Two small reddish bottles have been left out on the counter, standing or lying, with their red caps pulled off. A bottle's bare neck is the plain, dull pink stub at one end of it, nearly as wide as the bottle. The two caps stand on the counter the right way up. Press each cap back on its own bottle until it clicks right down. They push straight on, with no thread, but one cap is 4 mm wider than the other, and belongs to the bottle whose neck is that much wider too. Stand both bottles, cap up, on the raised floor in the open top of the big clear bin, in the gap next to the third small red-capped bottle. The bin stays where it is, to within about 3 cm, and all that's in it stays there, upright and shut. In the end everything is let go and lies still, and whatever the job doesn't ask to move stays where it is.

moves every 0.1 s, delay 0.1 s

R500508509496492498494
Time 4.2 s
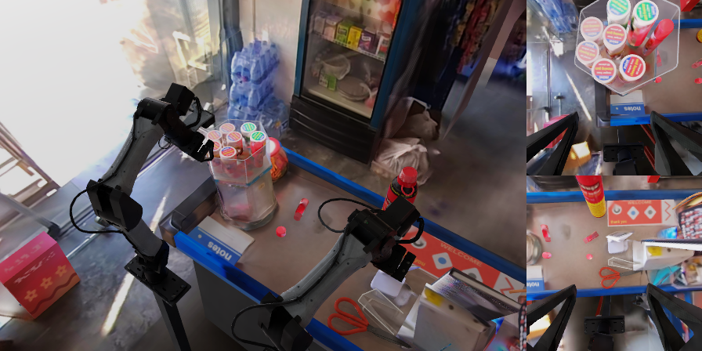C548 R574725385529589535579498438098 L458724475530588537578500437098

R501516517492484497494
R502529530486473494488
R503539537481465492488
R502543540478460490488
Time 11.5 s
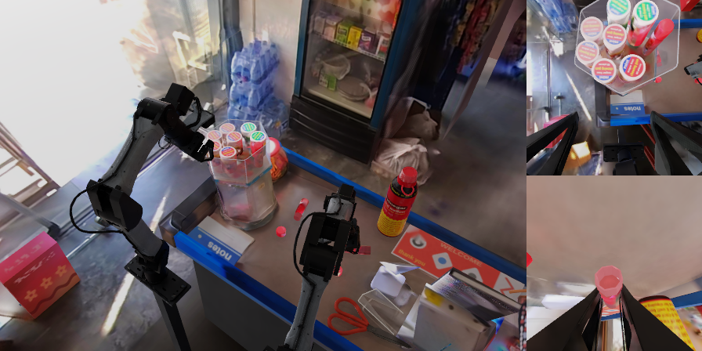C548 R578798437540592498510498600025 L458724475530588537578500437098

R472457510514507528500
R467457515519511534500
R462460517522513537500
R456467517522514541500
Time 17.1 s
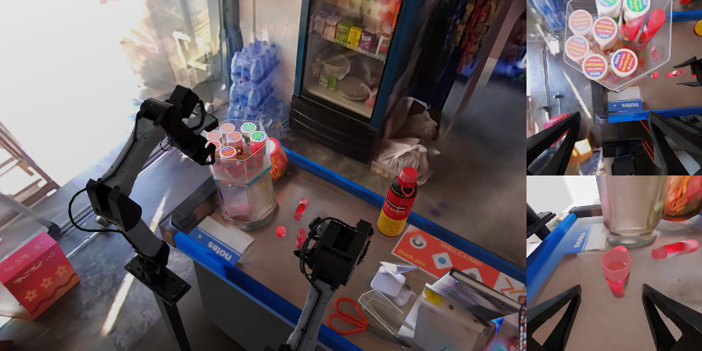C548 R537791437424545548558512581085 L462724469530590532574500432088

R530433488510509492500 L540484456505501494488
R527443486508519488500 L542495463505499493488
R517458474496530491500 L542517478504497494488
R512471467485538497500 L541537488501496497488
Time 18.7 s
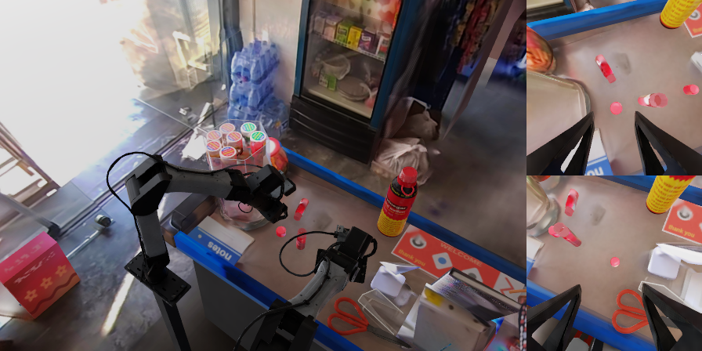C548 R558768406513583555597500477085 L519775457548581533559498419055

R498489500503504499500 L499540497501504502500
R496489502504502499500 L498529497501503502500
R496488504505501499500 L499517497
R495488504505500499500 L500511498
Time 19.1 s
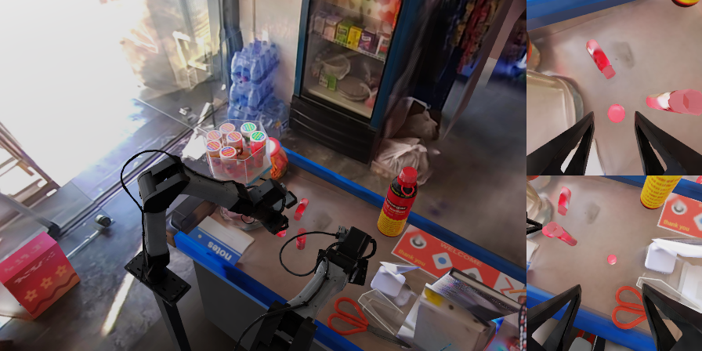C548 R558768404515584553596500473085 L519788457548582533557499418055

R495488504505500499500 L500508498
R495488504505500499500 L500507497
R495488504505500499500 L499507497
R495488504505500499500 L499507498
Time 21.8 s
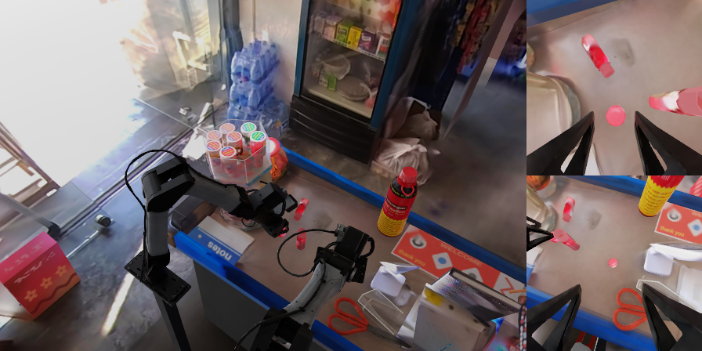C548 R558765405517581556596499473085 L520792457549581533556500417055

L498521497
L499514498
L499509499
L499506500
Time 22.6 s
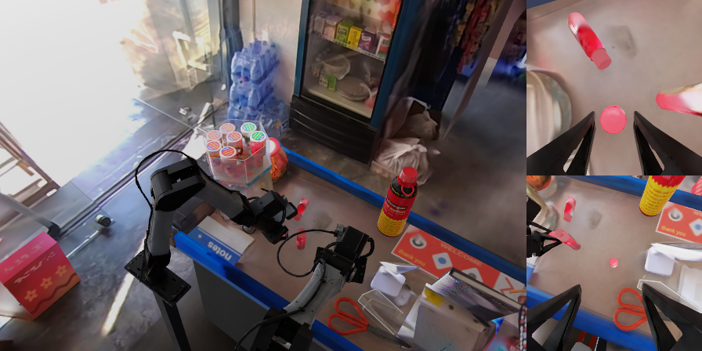C548 R557765405516581556596500473085 L520799456548582532555500417050

L499501500499499500488
L499500500500499500488
L499500500500499500488
L499500500499499500488
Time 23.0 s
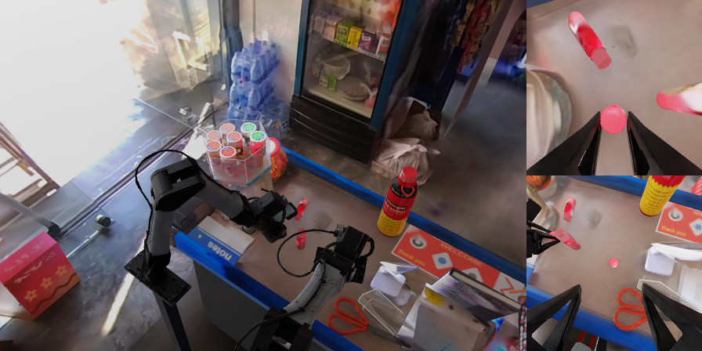C548 R557765405516581556596500473085 L520799456548582532555500417034

L499500500499499500488
L499500500500499500494
L499500501500499500494
L499488500499499500494
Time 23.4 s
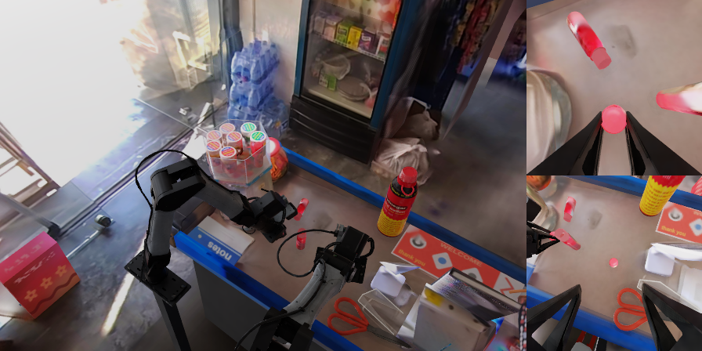C548 R557765405516581556596500473085 L520799456548582532555500417031

L499475500499499500504
L500453499
L506432499501500496500
L517413496503505491500
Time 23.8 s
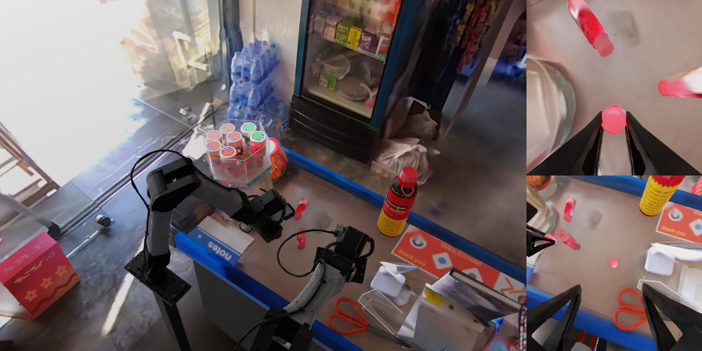C548 R557765405516581556596500473085 L515795454540587529555503417031

L521407492503509489500
L519411486503513491500
L516415482502514492500
L519431478502517492500
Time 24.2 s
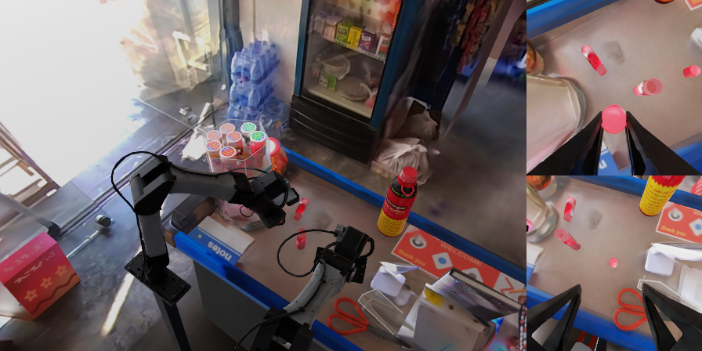C548 R557765405516581556596500473085 L519771450545586526546502411031

L523443476501520492500
L521473480501518494500
L518496485501514495500
L514507490500510496500
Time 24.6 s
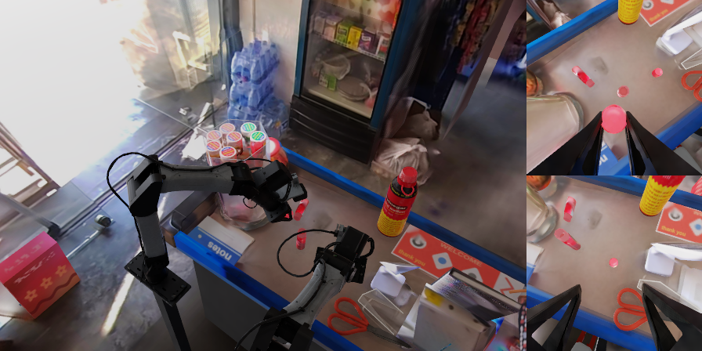C548 R557765405516581556596500473085 L526761444555582518531501405031

L506515492499507500500
L501513494499504501500
L501506496
L501502497
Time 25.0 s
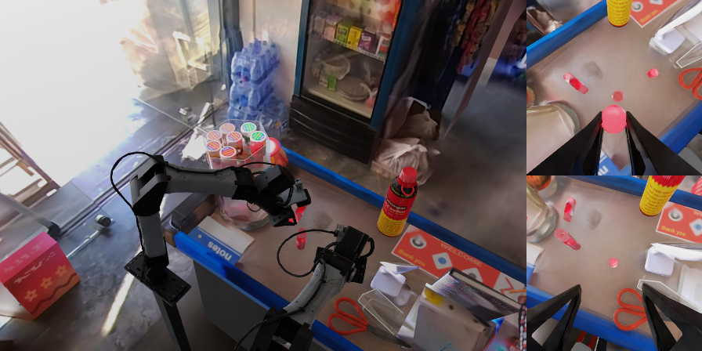C548 R557765405516581556596500473085 L527765443555582516526501403031

L501502497
L501503497
L501503497
L500502498
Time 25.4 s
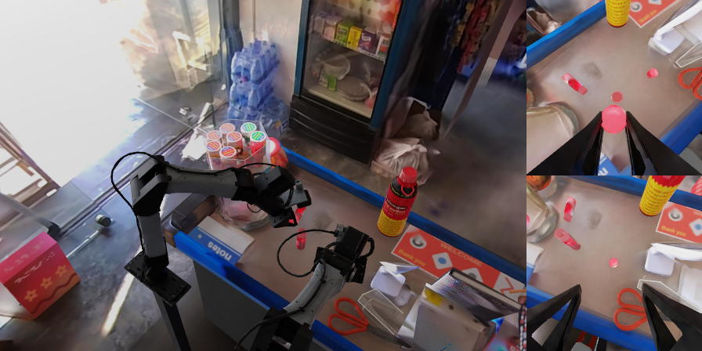C548 R557765405516581556596500473085 L528766442556582516525501403031

L500501498
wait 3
L509507499499501500500
L519514500
L521521500499502501500
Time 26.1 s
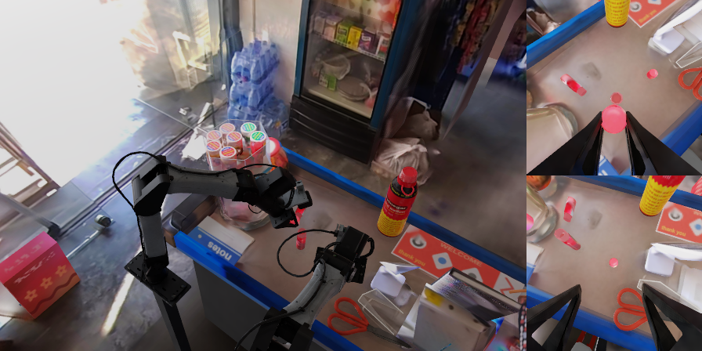C548 R557765405516581556596500473085 L529768442556582515525501403031

L522518501
L517509502500501497500
L512506502500501496500
L507505501
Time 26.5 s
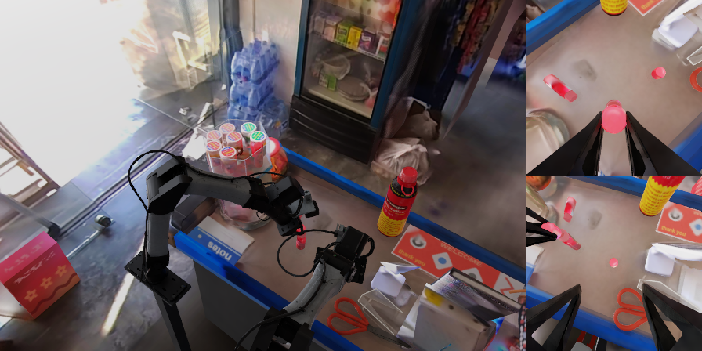C548 R557765405516581556596500473085 L534777442555583514524501403031

L501510500
L498514499
L498513500
L498511500500500502500
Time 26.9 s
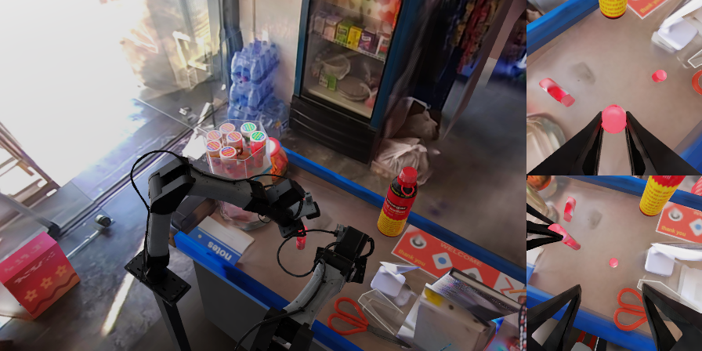C548 R557765405516581556596500473085 L535780442556581514523500403031

L497511500
L492519498499500505500
L488527497498500508500
L481536495497500512500
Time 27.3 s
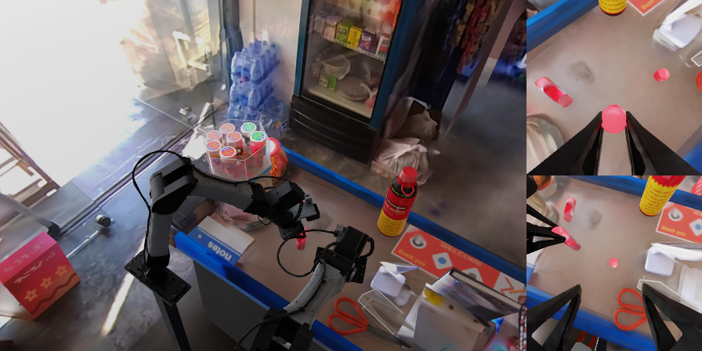C548 R557765405516581556596500473085 L535781442556581514523500403031

L475547494496500516500
L472552493496500517500
L469557492495500519500
L466561491495500520500
L463564491494500522500
L462564490494500521500
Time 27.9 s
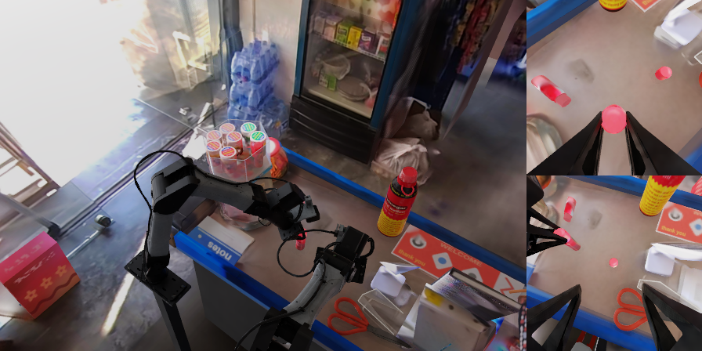C548 R557765405516581556596500473085 L535783442556582514523500403031

L461568490494500522500
L457572489494500524500
L453576488493500525500
L447582487493500528500
L442588485492500531500
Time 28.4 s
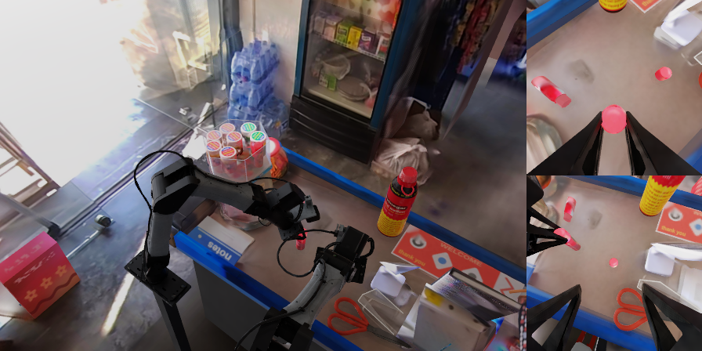C548 R557765405516581556596500473085 L535783442556582514523500403031

L461561490495500521500
L481534495497500511500
L492513499499500504500
L502496501500500499500
hold
hold
hold
hold
L498501500
L498501500
hold
L498501500
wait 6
L499487500
L499473499
L499450502
L502428507502499495500
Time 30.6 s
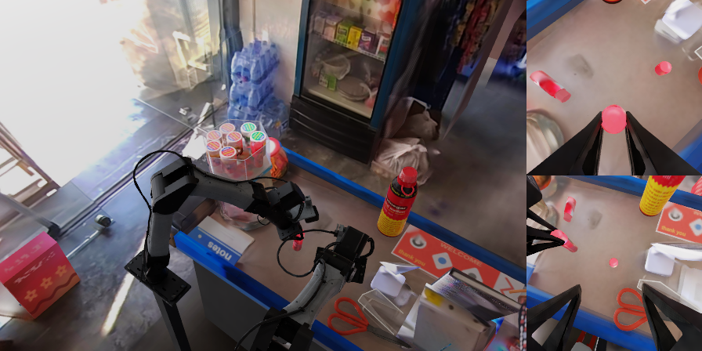C548 R557765405516581556596500473085 L531783441548587511523500403031

L503408516504494488500
L502397524506490483500
L493401531507486484500
L487409534506483486500
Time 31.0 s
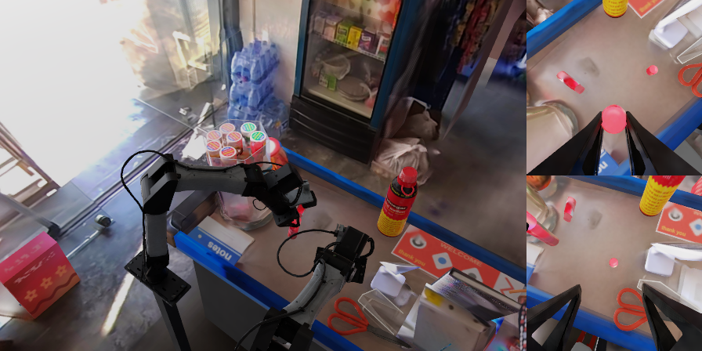C548 R557765405516581556596500473085 L528760444551585514526500404031

R497501513502501499494 L483413536506482487500
R493503527503502499494 L482413536507481487500
R487508543505504499488 L481411536507482486500
R486513552505507500488 L479410535507482486500
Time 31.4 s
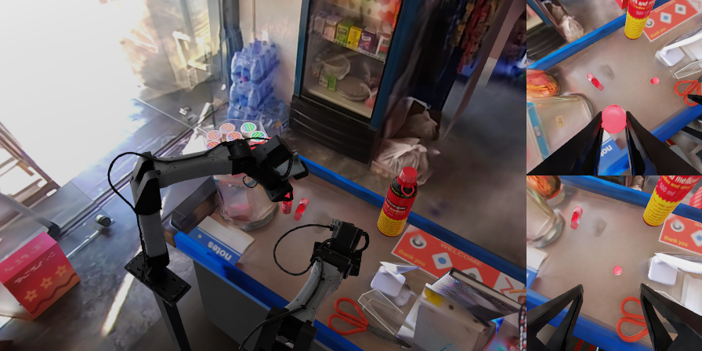C548 R555764413516577561597499476077 L523743452551583522539501408031

R486514556506509500488 L477411535507481487500
R488514556505511500491 L476412534507481487500
R490509559507511499495 L475419537507481487500
R491502563509511498500 L473431540506481490500
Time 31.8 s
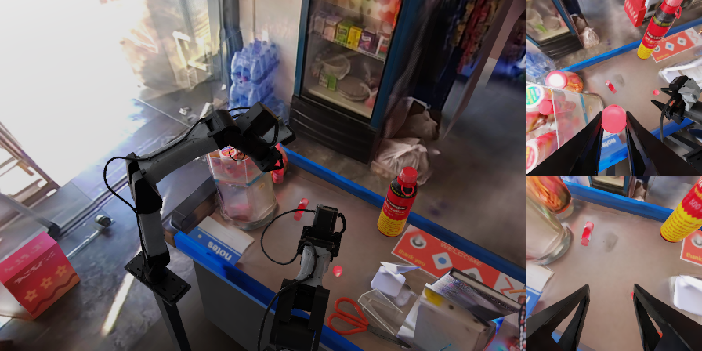C548 R547770432517573566597499475061 L514718460553578533552501415031

R491500565510511497500 L467451547505481492500
R491501565510511497500 L462464552505482493500
R492502565510510497500 L458484552502484497500
R492502565510510497500 L461498548500487499500
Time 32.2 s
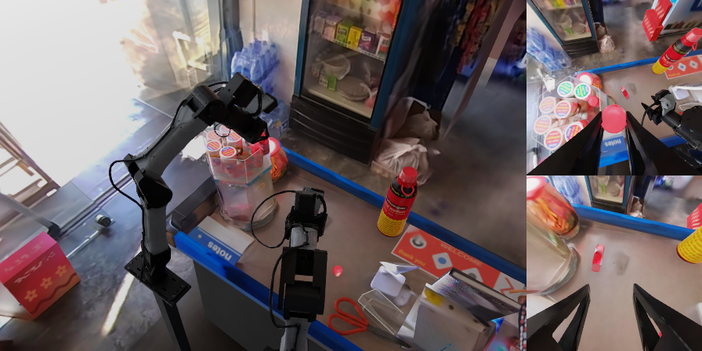C548 R540773457523564574595500470060 L500705478547575547570500429031

R492508563511510496500 L472504536500492500500
R492515559511510496500 L479506527500495501500
R498528538509509497500 L488502518500498500500
R504537520507509497500 L492499514501498499500
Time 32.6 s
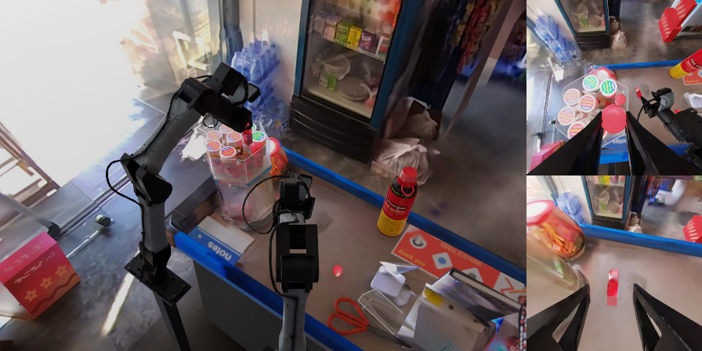C548 R534778476529553580594501466060 L491708488541577548576500435031

R508533506504508497500 L496498510
R507532498500506498500 L497496508
R506526496498505499500 L498496507
R505518497499504499500 L499495506
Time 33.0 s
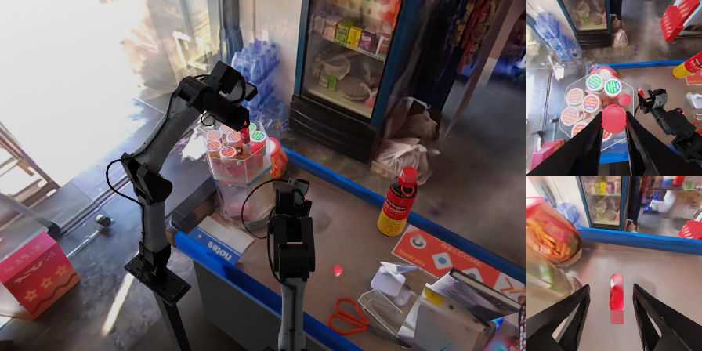C548 R535784479533547582592501462060 L490709489541578548576500435031

R504514497499503499500 L500495505
R503514497498503500500 L499495505502499499500
R503516497497502500500 L499495505503499499500
R503516497497502500500 L499494505503498499500
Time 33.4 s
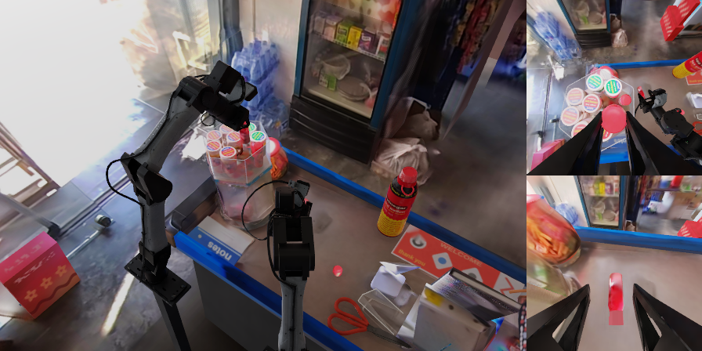C548 R536785479534547582592501461060 L490709489541578547576500435031

R503515497498502500500 L499494505503498499500
R503513498498502500500 L499494505503498498500
R503513497498502500500 L499494505503498498500
R503513497497502500500 L499494505503498499500
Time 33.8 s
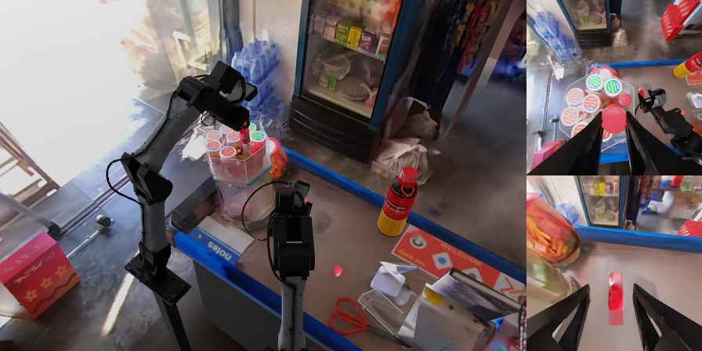C548 R536786479534546582592501461060 L490710489540578547576500435031

R503513498497502500500 L499492505503498498500
R503512498498502500500 L499492505503498498500
R503512498498502500500 L499492505503498498500
R503513498498502500500 L499492505503498498500
R503513498497502500500 L499492505503498498500
R503513498497502500500 L499492505503498498500
R503512498498502500500 L499492504503498498500
R503512498498502500500 L499493503
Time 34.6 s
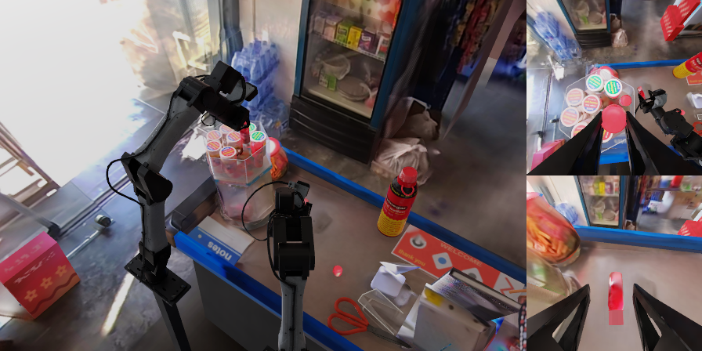C548 R536786479534546582592501461060 L491709490541578548576500435031

R503512498498502500500 L499495502
R503512498497502500500 L499496502
R503512498497502500500 L499496502
R503512498498502500500 L499496501
R503512498498502500500 L498496501
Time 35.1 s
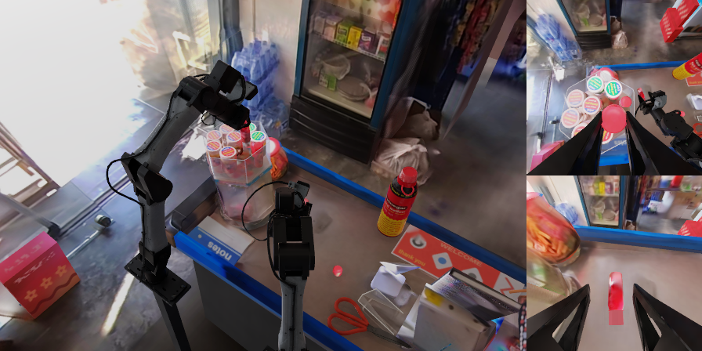C548 R536786479534546582592501461060 L491709490541577549576500435031

R503512498498502500500 L498496501
R503512498497502500500 L498496501
R503512498497502500500 L499496501
R503512498498502500500 L499496501
R503512498498502500500 L499496501
R503512498498502500500 L499497501
R503512498498502500500 L499497501
R503512498497502500500 L499497501
R505524497497502500500 L499497501
R507536497498503500500 L499497501
R508544497497503500500 L499497501
R509547495495502500500 L499497501
R509536496496502500500 L499497501
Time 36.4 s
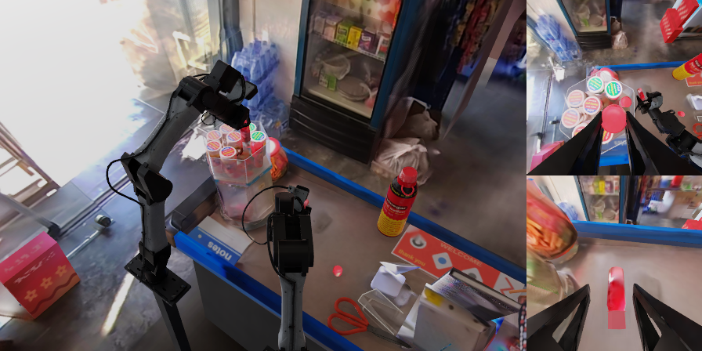C548 R536795479534547582592501461060 L491709490541577549576500435031

R508526497498502500500 L499497501
R506519498 L499497501
R506517497498502500500 L499498501
R507515496497502500494
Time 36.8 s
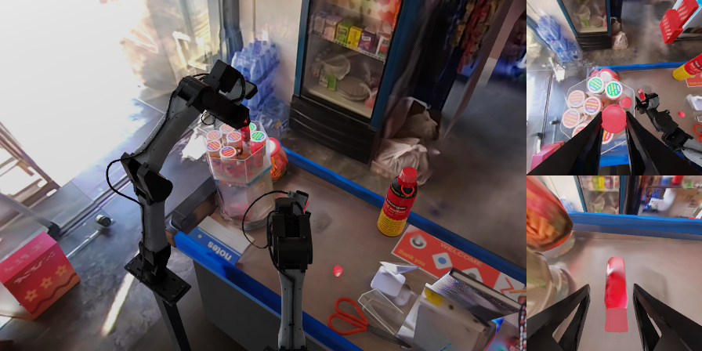C548 R536799479534546582592501461060 L491708490541577549576500435031

R507513497497502500494
R507513497498502500488
R506512497498502500488
R507513497497502500488
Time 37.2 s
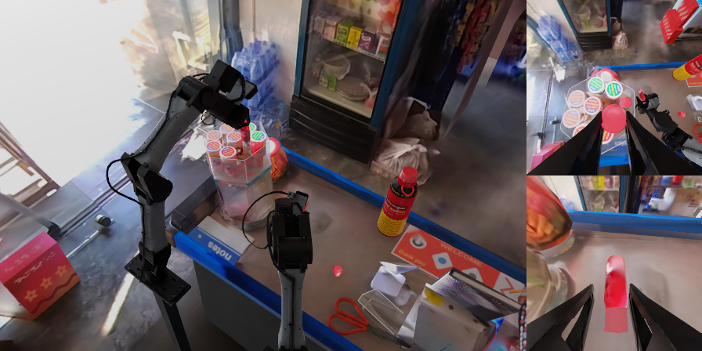C548 R536799479534546582592501461044 L491708490541577549577500436031

R507513497497502500488
R507512497498502500488
R506512497498502500488
R506512497497502500488
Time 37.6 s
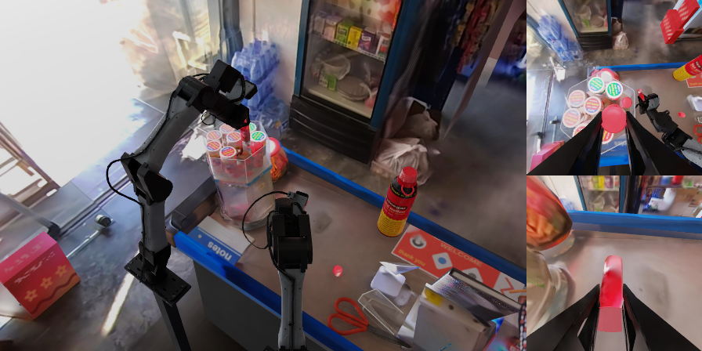C548 R536799479534546582592502461026 L491708490541577549577500436031

R507512497497502500488
R507512497497502500494
R507512497498502500494
R506500494495506505494 L499509505497499502500
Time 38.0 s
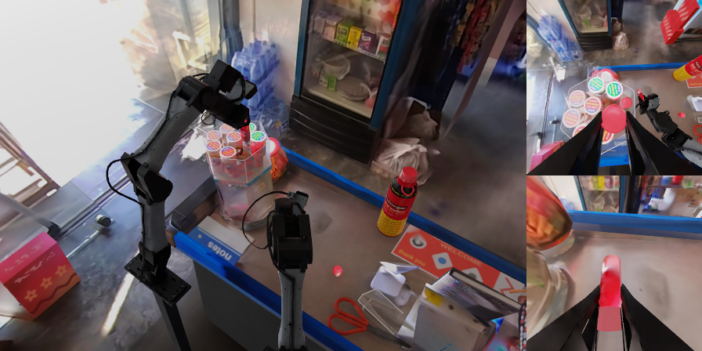C548 R536799479534546582592502461026 L491708490541577549577500436031

R505489492491509511504 L499519510495498504500
R504474487488516520500 L499533510494498505500
R503464485488521527500 L500542507494499505500
R501463489491526532500 L499548502494500504500
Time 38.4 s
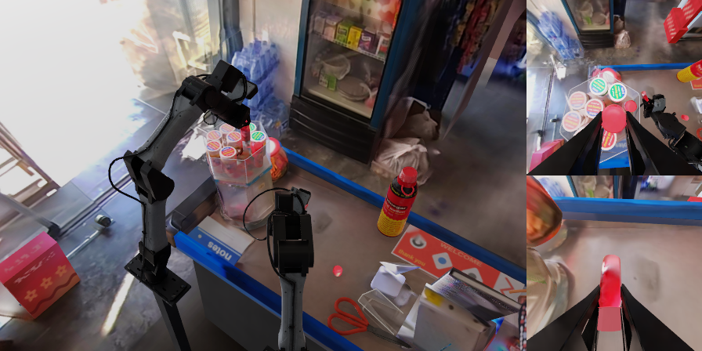C548 R536796472534568565587504450026 L492716495538579548578500438031

R499463496494528534500 L495543496496500503500
R497464499496530535500 L493530491
R498465499496531535500 L493522489
R500470498494531536500 L494518491
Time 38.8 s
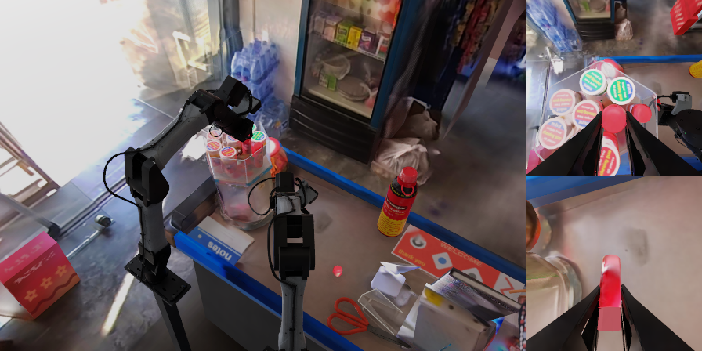C548 R533790467525586544570515431026 L492728496536581546579500438031

R500478496492531536500 L495518492
R497488494489530536500 L495516492
R495494492487529536500 L495514492
R493493492486529536500 L495508492
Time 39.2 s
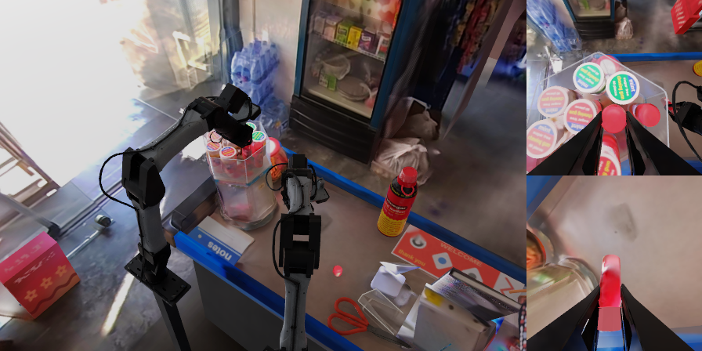C548 R531781461501597524536522409026 L492734496536581546579500438031

R493490492486528536500 L495505492
R493493494486528536500 L495503492
R493497495486528536500 L495502492
R494515498488524531500 L495502492
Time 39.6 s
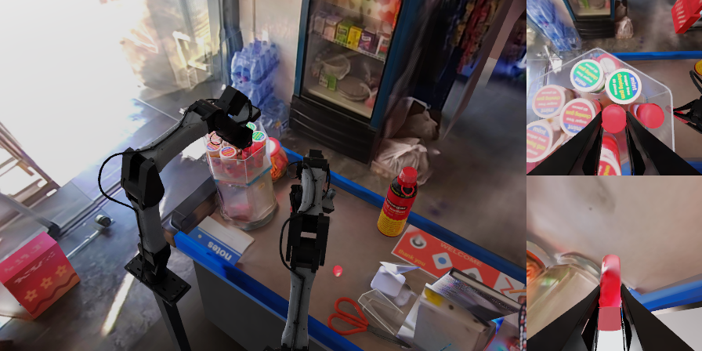C548 R530778457472595510503512401026 L492735496536581546579500438031

R496529501490520526500 L496501492
R496532500492513518500 L496501492
R498533498493508512500 L496501493
R500526498495505507500 L496501493
